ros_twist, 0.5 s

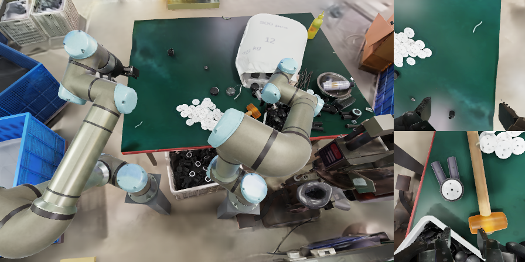R 446 -349 170, 4 2 -100, 91 42 4, 40. L 379 318 420, 48 -2 -88, 0 100 -2, 88. Camera -200 -31 1050, 47 3 -88, 8 -100 1

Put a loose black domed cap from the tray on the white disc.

right_twist: {linear: {x: 0.066, y: -0.070, z: -0.052}, angular: {x: 0.03, y: -0.04, z: -0.51}}
right_gripper: {position: 0.040}
left_twist: {linear: {x: 0.000, y: 0.000, z: 0.000}, angular: {x: 0.00, y: 0.00, z: 0.00}}
left_gripper: {position: 0.088}
